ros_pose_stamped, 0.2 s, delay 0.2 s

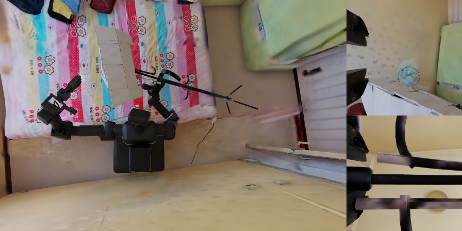R 448 -203 395, 34 -31 89, -94 -6 34, 45. L 320 370 811, 77 -61 -17, -8 17 -98, 39. Camera -25 8 2223, 8 -15 -98, -2 -99 15
right_pose: {position: {x: 0.4479, y: -0.2026, z: 0.3953}, orientation: {x: 0.238, y: 0.009, z: 0.689, w: 0.684}}
right_gripper: {position: 0.0454}
left_pose: {position: {x: 0.3200, y: 0.3703, z: 0.8113}, orientation: {x: -0.305, y: 0.702, z: -0.568, w: 0.303}}
left_gripper: {position: 0.0394}

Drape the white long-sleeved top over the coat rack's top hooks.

right_pose: {position: {x: 0.4471, y: -0.2017, z: 0.4010}, orientation: {x: 0.232, y: 0.003, z: 0.693, w: 0.683}}
right_gripper: {position: 0.0000}
left_pose: {position: {x: 0.3162, y: 0.3840, z: 0.8101}, orientation: {x: -0.313, y: 0.695, z: -0.570, w: 0.307}}
left_gripper: {position: 0.0398}
